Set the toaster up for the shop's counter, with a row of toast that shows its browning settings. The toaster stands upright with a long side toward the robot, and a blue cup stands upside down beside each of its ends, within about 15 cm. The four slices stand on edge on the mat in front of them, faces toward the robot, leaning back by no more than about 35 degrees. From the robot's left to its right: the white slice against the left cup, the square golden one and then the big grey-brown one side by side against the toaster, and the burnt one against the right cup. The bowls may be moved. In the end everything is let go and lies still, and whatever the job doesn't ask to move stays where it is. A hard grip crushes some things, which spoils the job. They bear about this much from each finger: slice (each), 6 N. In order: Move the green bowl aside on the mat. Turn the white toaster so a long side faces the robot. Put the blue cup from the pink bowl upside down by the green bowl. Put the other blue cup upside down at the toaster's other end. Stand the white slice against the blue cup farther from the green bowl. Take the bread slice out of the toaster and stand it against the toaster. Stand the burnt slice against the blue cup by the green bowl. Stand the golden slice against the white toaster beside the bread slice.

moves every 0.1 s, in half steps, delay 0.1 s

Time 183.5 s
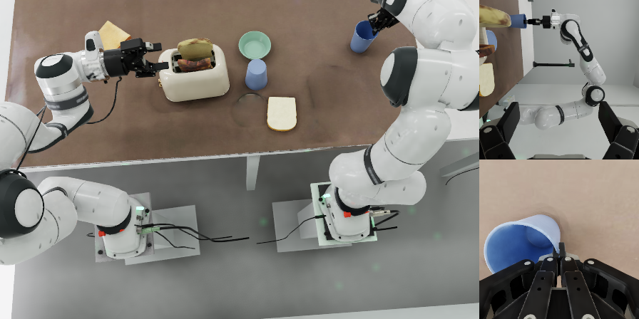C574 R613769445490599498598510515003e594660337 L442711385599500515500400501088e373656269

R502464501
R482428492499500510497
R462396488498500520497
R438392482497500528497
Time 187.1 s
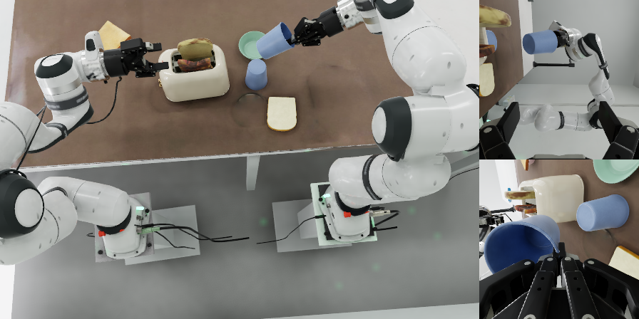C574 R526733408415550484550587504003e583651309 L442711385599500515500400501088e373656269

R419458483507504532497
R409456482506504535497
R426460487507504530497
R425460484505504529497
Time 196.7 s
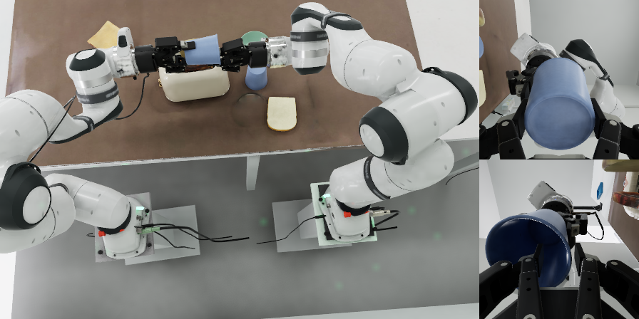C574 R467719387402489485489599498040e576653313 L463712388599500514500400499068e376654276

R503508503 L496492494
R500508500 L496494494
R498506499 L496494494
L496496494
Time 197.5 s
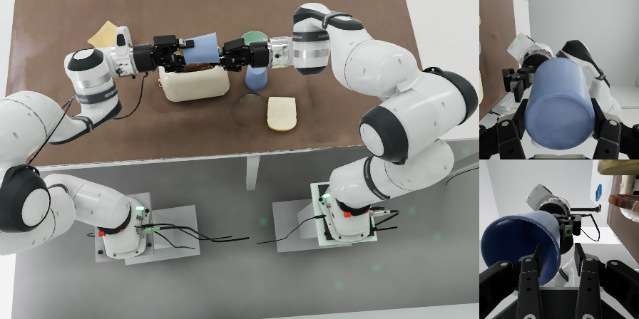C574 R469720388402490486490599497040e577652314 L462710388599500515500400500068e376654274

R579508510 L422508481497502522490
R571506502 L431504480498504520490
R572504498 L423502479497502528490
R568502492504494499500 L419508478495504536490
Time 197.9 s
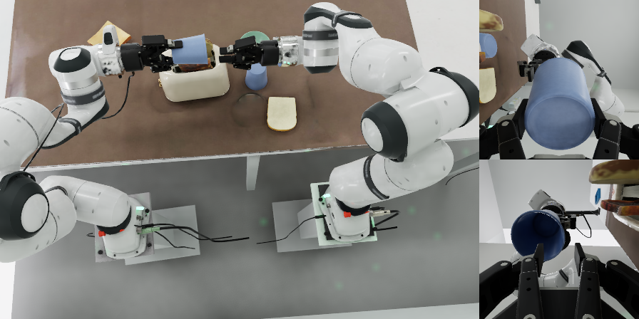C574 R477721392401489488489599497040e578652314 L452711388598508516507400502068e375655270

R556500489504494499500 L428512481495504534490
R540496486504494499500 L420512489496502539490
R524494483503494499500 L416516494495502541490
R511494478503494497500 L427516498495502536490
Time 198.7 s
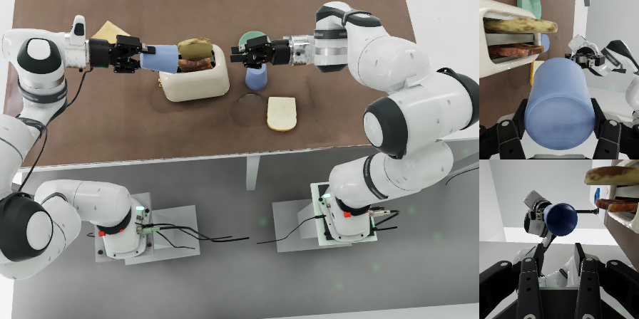C574 R484722392401489487489599497040e579652314 L430714385589542515542409507068e377658259

R507492490 L418532499491506541490
R506496494 L429532498492506537490
R503498497 L428538502492506539490
L427550506490506543490
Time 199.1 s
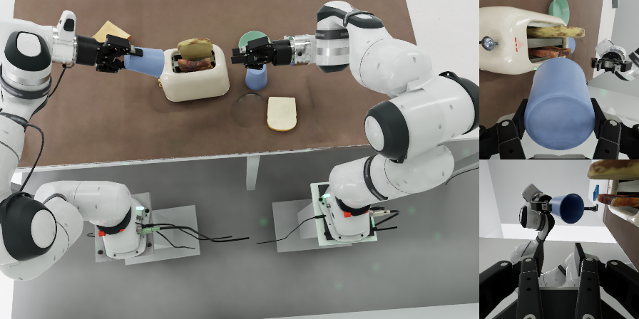C574 R485721391402490485490599499040e580652312 L419718385580558515557418509068e379658258

L437548507490506537490
L437560513490506539490
L435572519489506543490
L443570522490506539490
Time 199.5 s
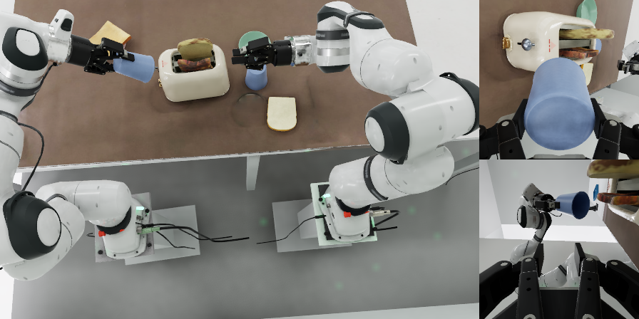C574 R485721390402490486490600498040e580652312 L410723384569571513571430511068e381658259

L447578527489504543490
L449588530490504545490
L456578526490504539490
L460586525489504541490
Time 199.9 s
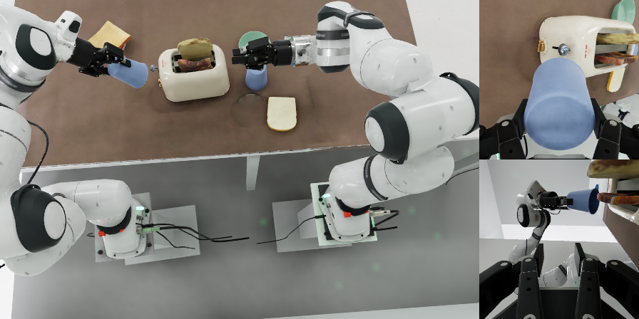C574 R485721390402490486490600498040e580652312 L403733386554583511582445513068e384657262

L460596521488504544490
L465588518490506539490
L472596516491506541490
L472602514490506543490
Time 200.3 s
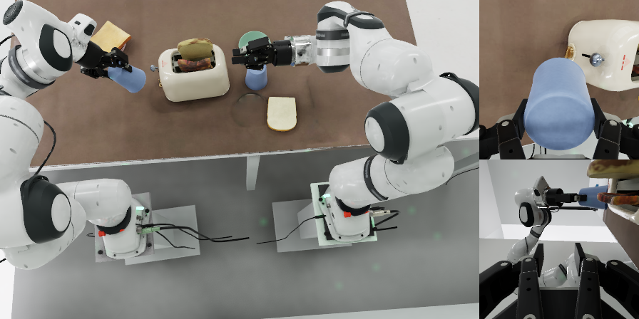C574 R485721390402490486490600498040e580652312 L399743388538592508591461515068e386656267

L475590511492506539490
L480594510489506541490
L482592511490506539490
L482590511490506537490
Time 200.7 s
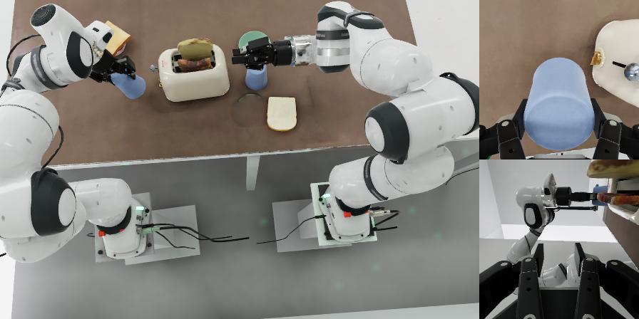C574 R485721390402490486490600498040e580652312 L397755389520598505597480516068e388655271

L486568510491506527490
L489560509493506521490
L487552508494506519490
L487552508495506517490
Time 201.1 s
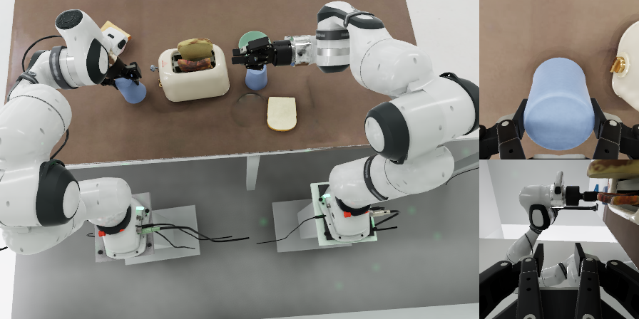C574 R485721390402490486490600498040e580652312 L396763389508600502598492517068e389654276

L491548508495506515490
L493544508496506511490
L493540508495506509490
L491540508496508507490
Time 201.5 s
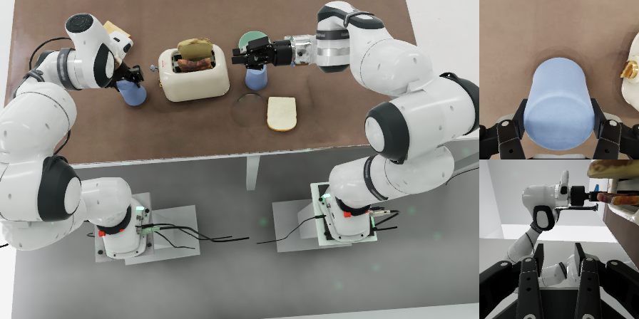C574 R485721390402490486490600498040e580652312 L396767389503600502598497518068e390654279

L491536508496508505490
L491536508496508505490
L493536508496508505490
L494532506496508505490
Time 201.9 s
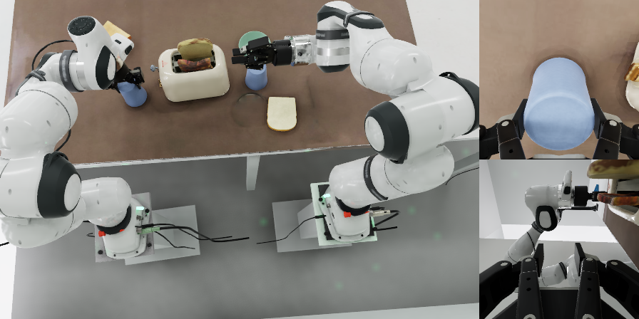C574 R485721391402490486490599498040e580652312 L395770389503600502598497518068e390654280

L494526506496508505490
L494522506496508505520
L496520507496508505520
L496520507496508505520
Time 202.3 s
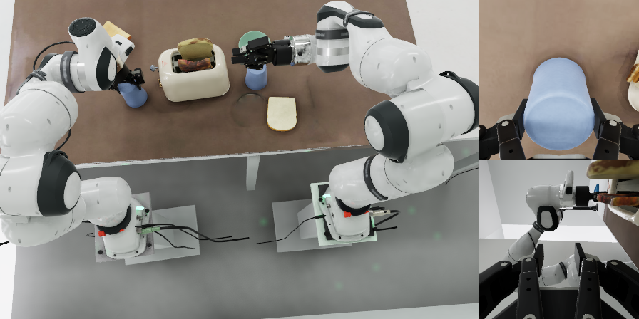C574 R485721391402490485490599498040e580652313 L395771389503600502598497518071e390654281

L496520507496508505514
L496518507496506505500
L498514508497504503500
L499506508
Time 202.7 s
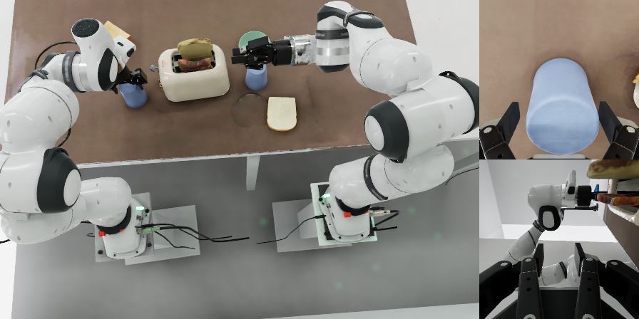C574 R485721391402490485490599498040e580652313 L395773389501600501599499515088e389653283

L500500506
L501496504
L500494500
L499496497
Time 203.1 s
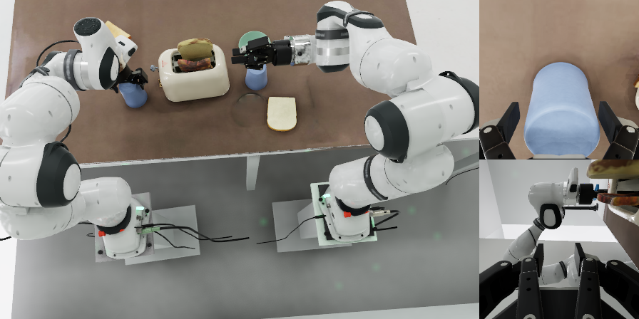C574 R485721391402490485490599498040e580652313 L395774391500600500599500514088e389653285

L499496496
L499498496
L499498496
L499498496
L499498496
L499498496
L499498496
L499498496
L499498496
L499496496
L499496497
L499496497
L501496498
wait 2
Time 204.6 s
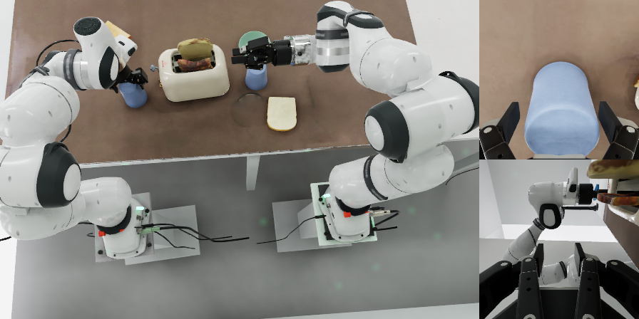C574 R485721391402490485490599498040e580652313 L395774390500600500599500515088e389653285

hold
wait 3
L501484498
L501466498
L500438500
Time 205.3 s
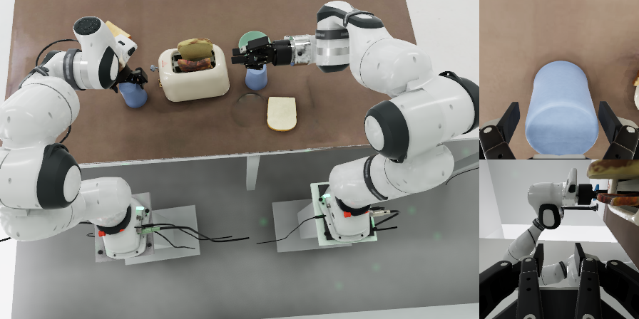C574 R485721391402490485490599498040e580652313 L395773390500600500599500515088e389653283

L501414503
L501416504
L512412502502510501460
L523414499499518502460
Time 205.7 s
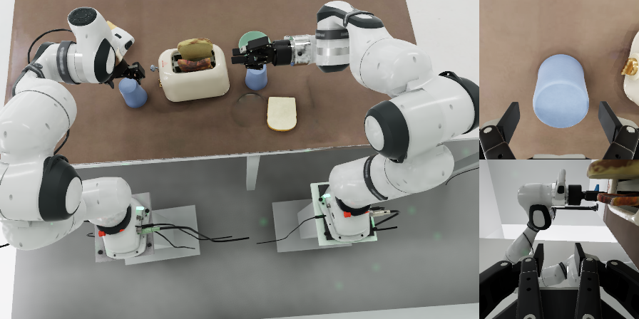C574 R485721391402490485490599498040e580652313 L395762389499600500599501514087e390654278

L537412497499526504460
L534436500499524502472
L551446497499526502487
L563456493499530504500
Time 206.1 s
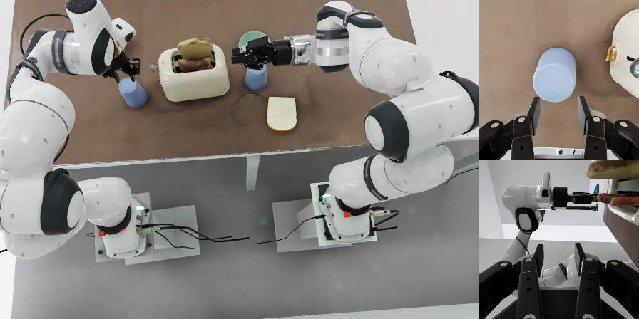C574 R485721391402490485490599498040e580652313 L398751388496600500600504507044e391655272

L579454490499534504500
L568462492501530504500
L573464490501530504500
L575470488501530504500
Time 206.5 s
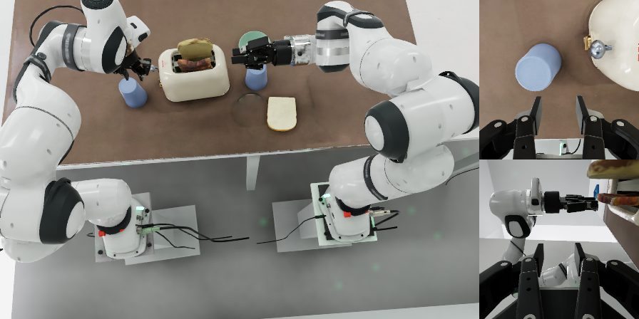C574 R485721391402490485490599498040e580652313 L408745386493600500600507495042e392655270

L586470486501534504500
L575476490499528502500
R504500499501498498510 L577478489499530502500
R509500497502494494510 L581482490499530504500
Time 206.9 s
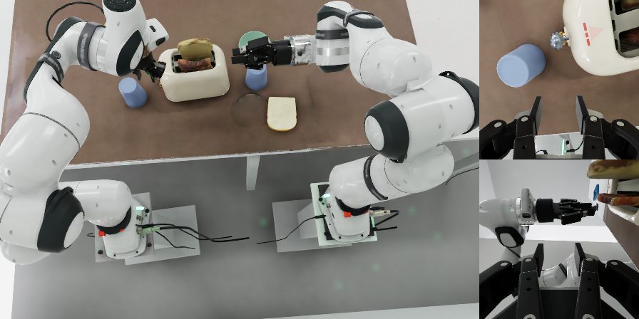C574 R485721391402490485490599498041e580652313 L419741383490599502598511483042e392656268

R514498496503492490509 L590482489501534504500
R514498494503490490500 L578486491499530504500
R523500488503484484500 L582490493499530502500
R530500484503480478500 L586492494499530504500
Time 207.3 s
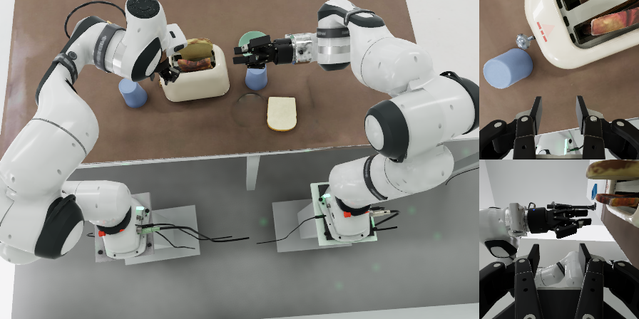C574 R486722391402492484492600500050e580652313 L430739380486599505595515472042e392656267

R537500482502476473500 L597494493497534503500
R534496486503480478500 L585498496497530501500
R536500486503480478500 L591500498496530501500
R539508483503478476500 L595504499495530503500
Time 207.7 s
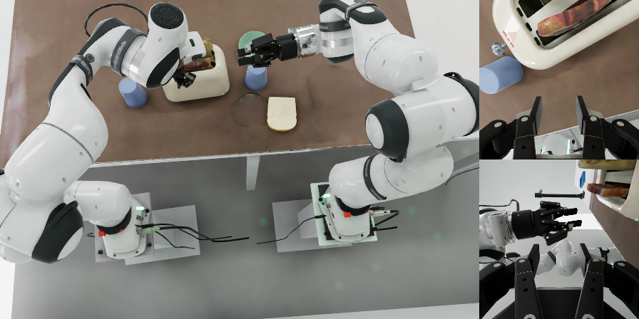C574 R490722390403502475502600502050e580652312 L441737377484598509590519461042e393656268

R544514480504476474500 L606504498495534503500
R538510485503482478500 L594506501496530501500
R538512487503482478500 L597506499496528501500
R538516485503480476500 L599508498496528501500
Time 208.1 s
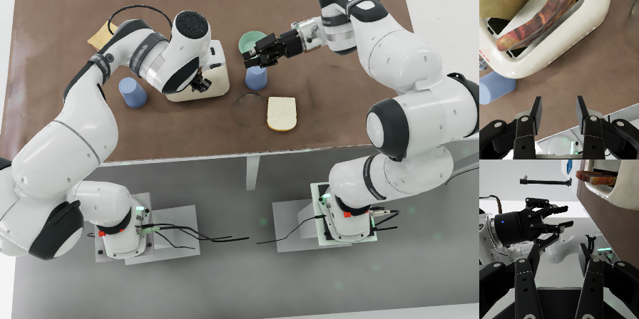C574 R494724388407513467511599507050e581652312 L452737375482597513584522450042e394655271

R543518482506476475500 L611508495497532501500
R538514487503480478500 L597510498496526501500
R539514489505480478500 L601512499496526499500
R541520490505480477500 L605514500496526499500
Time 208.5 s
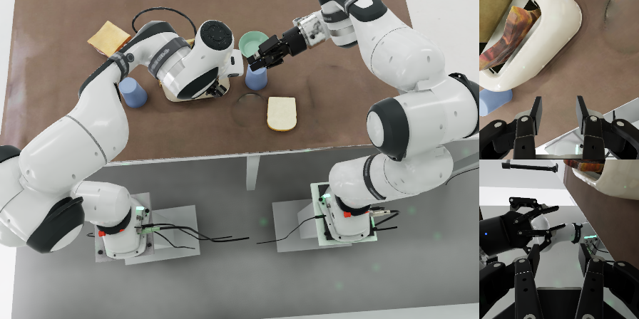C574 R498727386412523460520597513050e581652312 L464737372480597517576526440042e395655275

R544524489506478475500 L614516497498530499500
R538520491504482480500 L601516499496524499500
R538520493504480480500 L606518496496526499500
R542524493505478478500 L609520499496526499500
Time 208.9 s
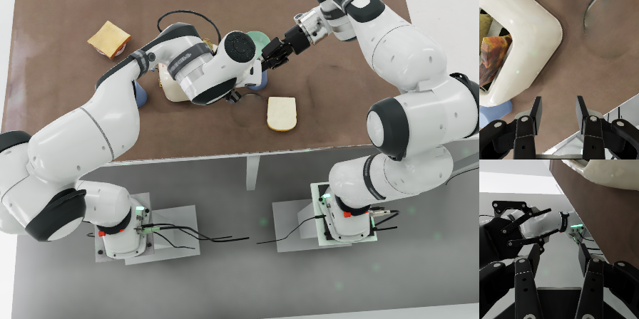C574 R503730384418534454528594520050e581652312 L475737371479595522567530432042e397655281

R545528491508476475500 L619524496496528499500
R537522495507480479500 L604524496495524496500
R537524497506480481500 L607528494495524496500
R538528493509478480500 L608530497494526498500
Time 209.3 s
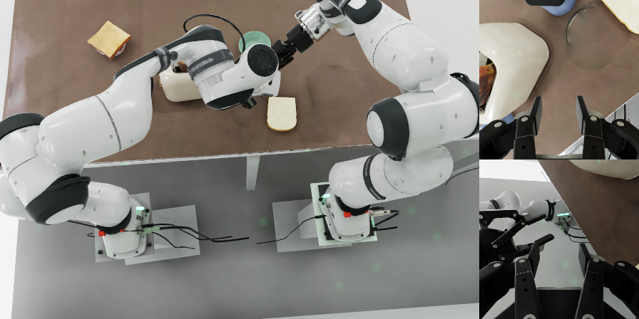C574 R507732383426544449534590527050e581652312 L487739369480594527557533425042e399655290

R540532492511476478500 L617532495496528499500
R532528493510478482500 L603532493494524498500
R532528493510478482500 L605540494492524499500
R534530492512476481500 L604544497494524500500
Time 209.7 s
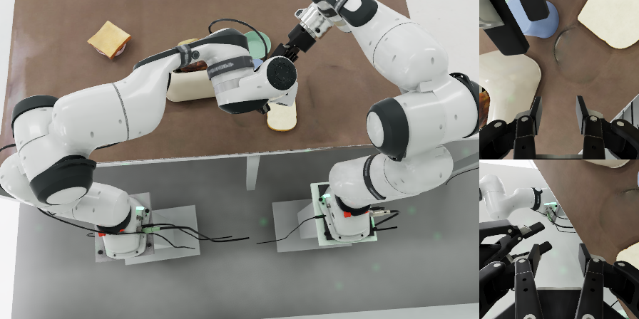C574 R512736382434552446539585535050e581652312 L499741368483593533547537420042e402657300

R538534491515474480500 L612550498494526500500
R531528495512478483500 L596548495492522499500
R537534495517476478500 L585560483499520504500
R546542494524470476500 L574570478510520507500
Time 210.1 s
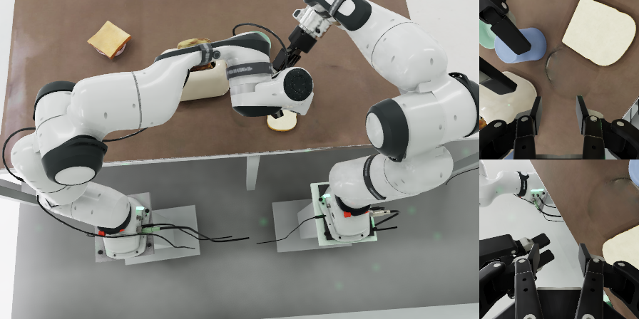C574 R516739380444560443541580544050e580652312 L511744368486592537537539416042e407660309

R553548492529466474500 L547568452524514512500
R556546489534466473500 L523566428531510516500
R545534489526474479500 L506554437525506514500
R547534484528474479500 L490548434529504514500
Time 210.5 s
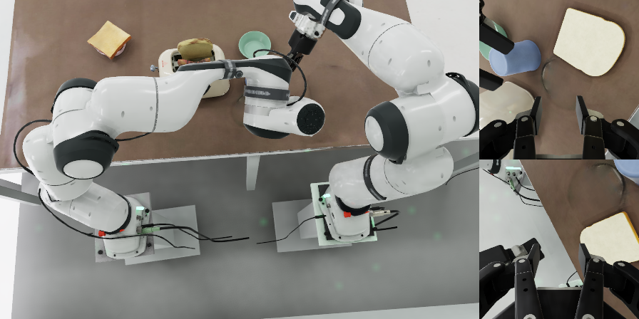C574 R522745380459572444541569559050e580652311 L517750361484585550529552420042e412663312

R554538482531472481500 L480548437533502515500
R548534482527476481500 L480542452527500513500
R550536480529474482500 L477548440531502514500
R555538480531472481500 L476552436535502515500
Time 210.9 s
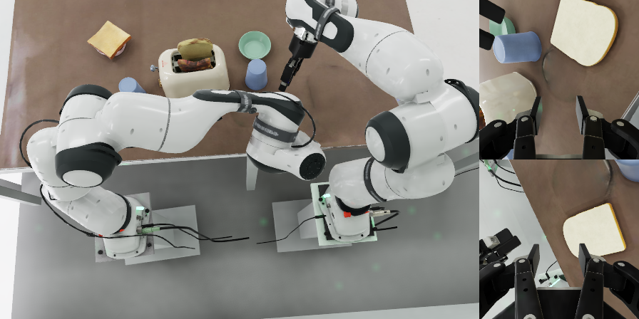C574 R527750379471581450538558572050e579651307 L514754351479574564525567430042e416663308

R548534482528476484500 L481550448527502513500
R550536480530474484500 L482562438529502515500
R554538482534472486500 L481568435532502517500
R549532484529476488500 L485564447524500516500
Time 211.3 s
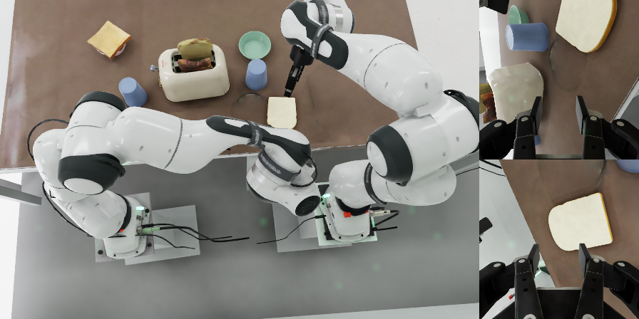C574 R531755378481589458532546583050e579651300 L510756343476559577521581445042e420664305

R550534480531474487500 L486576439528500517500
R554538482533472488500 L482580438532500519500
R547532484529476488500 L487574450526500517500
R548534482533474489500 L484584445527500519500
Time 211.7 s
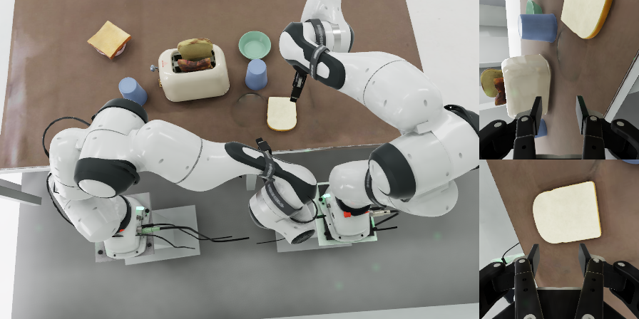C574 R536761377489594468523533591050e580652293 L506760334472543586517590461042e428669303

R550536482535472490500 L482588444531500520500
R543530484530474491500 L485578455526500519500
R542530482530476491500 L487586460526500519500
R536526484528476492500 L489586469524498518500
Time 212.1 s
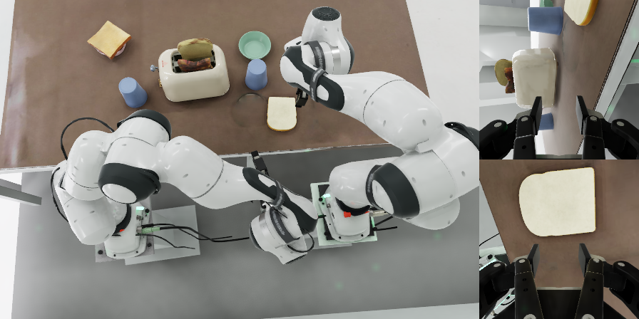C574 R541766376494598481514520597050e581653285 L502767327471526592511597477042e438676301

R533524488527478494500 L488582477522496517500
R529520488525480495500 L489580482520496517500
R525512489518484495500 L494568486512498514500
R521508492514488494500 L497562491510498514500
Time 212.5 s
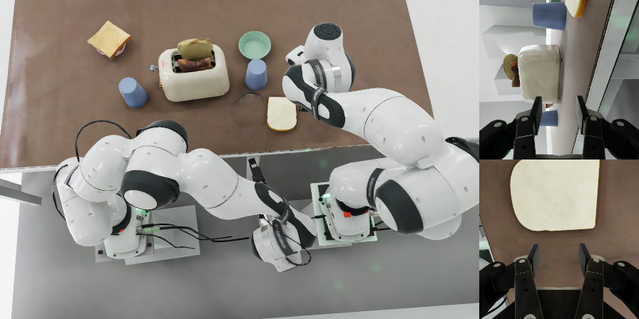C574 R544771375496599491505509599050e582654278 L500773324470513594507599489042e446684299

R517504493512488495500 L497554495509498511500
R514504494512490495500 L497552497509498511500
R513504494512490495500 L495554496509498511500
R513504494512490495500 L494556494508498513500
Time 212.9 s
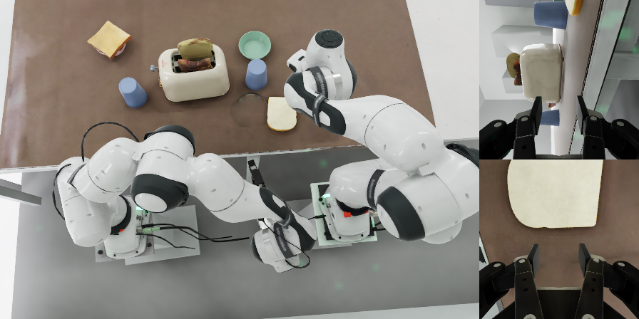C574 R545772375497600495502505600050e582655276 L500776324469507595506600494042e449689298

R513504494512490495500 L494558494510498514500
R513502494510490495500 L496554494508498513500
R513498494508492496500 L496548492505498512500
R511496493508494496500 L498542493501498511500
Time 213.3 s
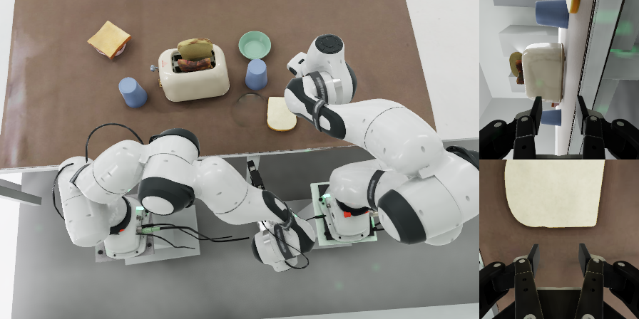C574 R546774375497600497500503600050e583655275 L499779325469502595504600499042e452692297

R510494495506494496500 L498538493499498508500
R508494494506494496500 L498534493499498508500
R508494494506494496500 L498534493499498508500
R506494494505496497500 L498534493499500510500
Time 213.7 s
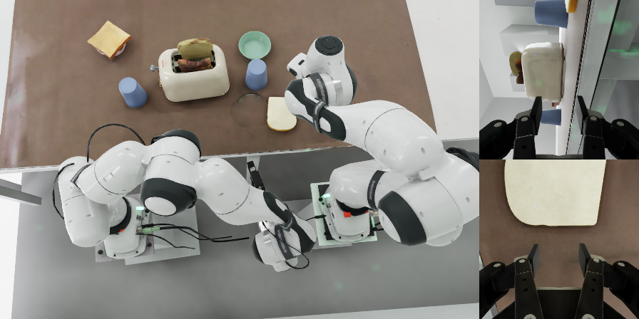C574 R546774375498600498498502600050e583656274 L499780325469502595504600500042e453694297

R506496496 L498528493499500508500
R505496497 L499516496500498506500
hold
L502494501
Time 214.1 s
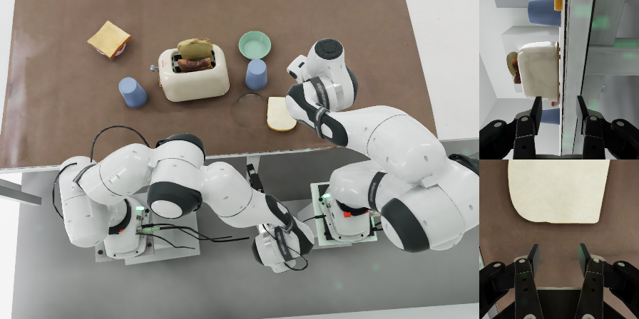C574 R547773374499600501496499600050e584657271 L499785324469500595500600500042e455697296

L501490503
R497502501 L499492502
R497502501 L497494501
R497502501 L496494501
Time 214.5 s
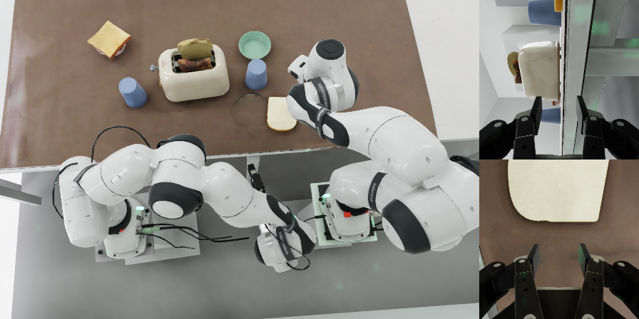C574 R547773374499600501497499600050e585657271 L499785324468500595500600500042e455698296

R497502501 L496494501
R497502501 L496496501
R497502501 L496496501
R497502501 L496496501
R497502501 L496496501
R497502501 L496498501
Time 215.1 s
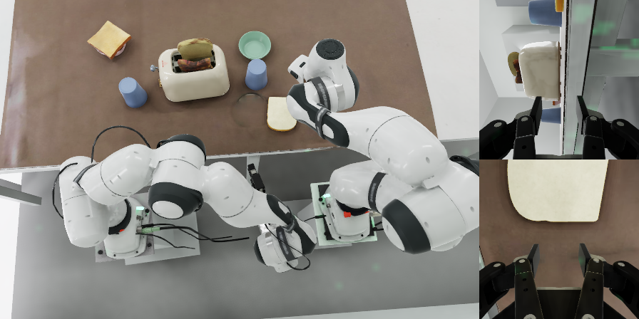C574 R547773374499600501497499600050e585657271 L499784324468500595500600500042e455698296

R497502501 L496500501
R497502501 L496502501
R497502501 L496502501
R497502501 L497504501
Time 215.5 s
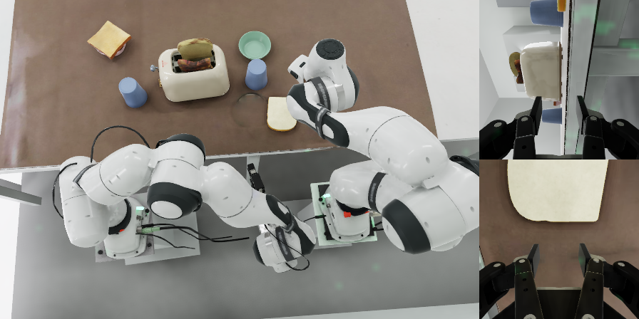C574 R547773374499600501497499600050e585657271 L499783324468499595499600501042e455697295

R497502501 L497504501
R497502501 L499504502
R497500503 L499504502
R497500503
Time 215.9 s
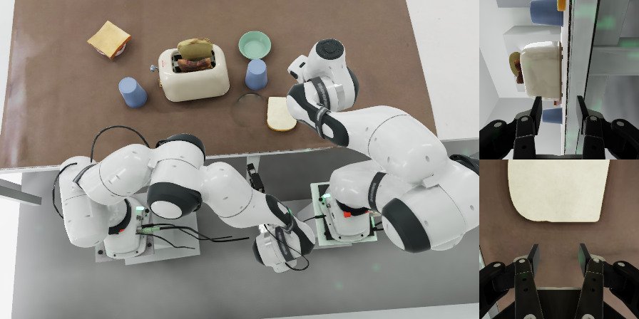C574 R547773374499600500497500600050e585657271 L499783324468499595499600501042e455697296

hold
hold
hold
hold
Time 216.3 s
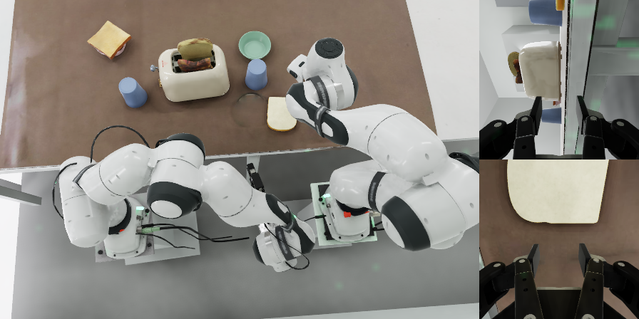C574 R547773374499600500497500600050e584656272 L499784324468500595499600500042e455697296

hold
R500514500
R500528500
R500552500
R501572498
R497572495
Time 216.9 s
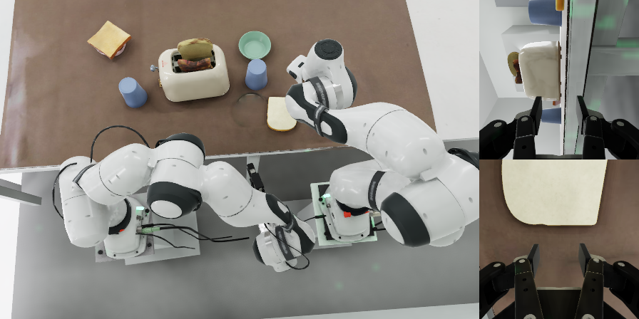C574 R547776375499600501497499600050e584655275 L499784324468500595500600500042e455697296

R496562494
R485540493
R478522495
R467510498500490500500
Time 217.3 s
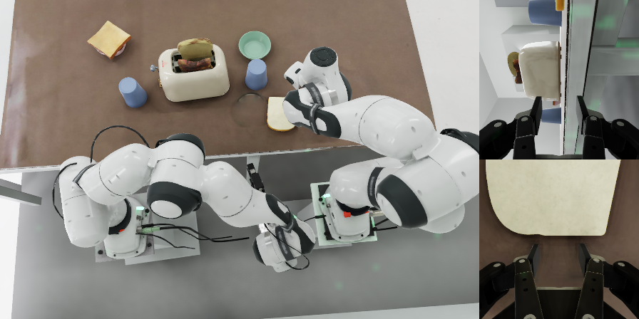C574 R546784375499600500497500600050e582653283 L499784324468500595500600500042e455697296

R456502505502478501500
R444498510502464501500
R439500514500454500500
R433502512499446502500
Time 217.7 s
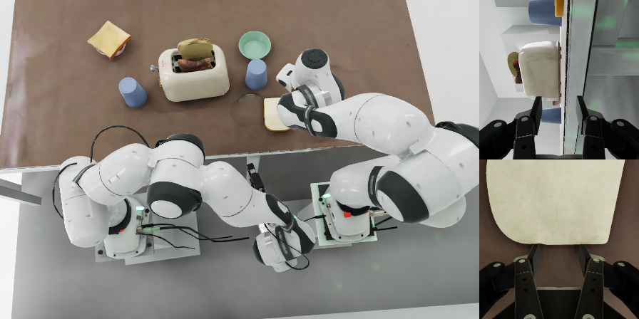C574 R539785375499600501487499599050e581653286 L499784324468500595500600500042e455697296

R429504511497442501500
R429504507497442501500
R428504502498440499500
R428504496500440500500
